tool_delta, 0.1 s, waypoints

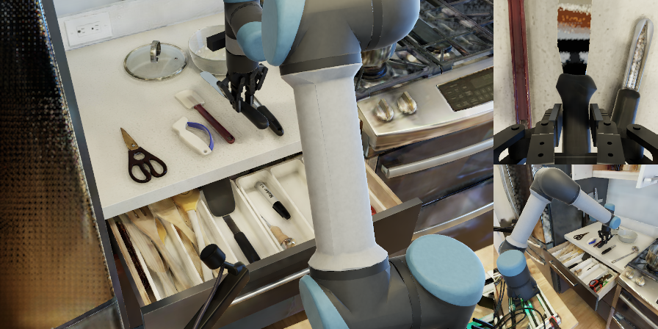R -10 918 1186, 0 100 -1, 81 0 58, 25. Camera 982, 0 69 73, 100 0 0

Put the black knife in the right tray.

R495500489500500500475
